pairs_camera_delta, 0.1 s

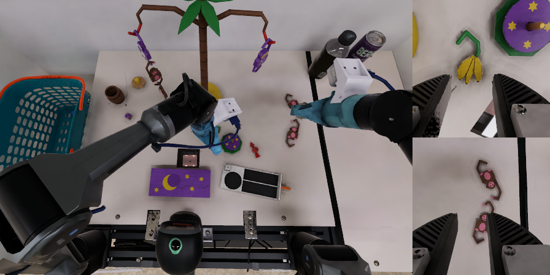R 264 -66 479, 1 -15 99, 100 3 0, 31. L 0 -11 573, 9 22 97, 45 86 -24, 44. Camera 583, -1 -28 -96

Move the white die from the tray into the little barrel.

R: position x=+0 y=+0 z=+0 rotation rx=+0.1 ry=+0.0 rz=+0.0 grip=+1 | L: position x=+27 y=+33 z=-31 rotation rx=+0.7 ry=+8.9 rz=+14.4 grip=-4
